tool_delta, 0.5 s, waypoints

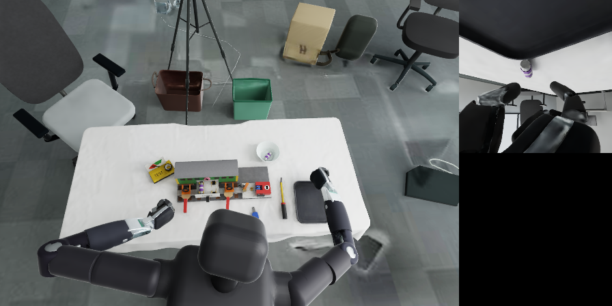R 454 1145 470, 48 64 60, -79 1 61, 39, tips 17 11 127, 21 79 147, 6 39 86, -11 34 83, -29 33 81. L -251 1047 303, -11 57 81, 99 0 14, 0, tips -34 23 127, -30 57 142, -11 34 85, 6 36 82, 22 39 80. Camera 1197, 1 89 46, 100 -2 0

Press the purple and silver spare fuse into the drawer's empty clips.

R498489503500498501508t500501500i500499500 L500500500500500500500t500500500i500500500r500500500
